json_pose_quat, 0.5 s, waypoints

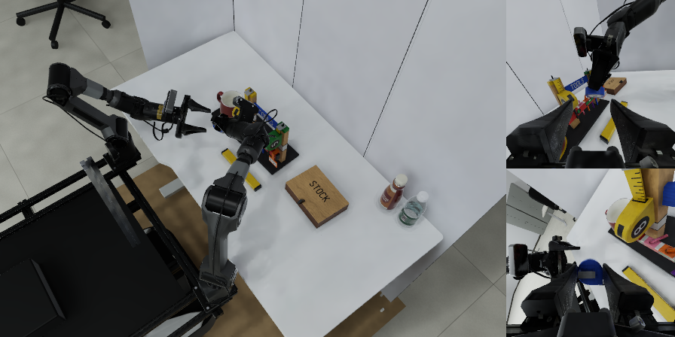R 268 65 193, -4 82 -57, 62 -42 -66, 41. L 234 114 186, 70 -71 -6, -70 -67 -26, 62. Camera -151 -672 1291, 31 42 -85, 81 -59 0
{"right": {"position": [0.268, 0.065, 0.193], "rotation": [0.445, -0.832, -0.302, -0.135], "gripper": 0.041}, "left": {"position": [0.234, 0.114, 0.186], "rotation": [0.180, 0.628, -0.366, 0.663], "gripper": 0.062}}

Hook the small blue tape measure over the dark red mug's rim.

{"right": {"gripper": 0.000}, "left": {"position": [0.230, 0.108, 0.187], "rotation": [0.188, 0.615, -0.378, 0.666]}}
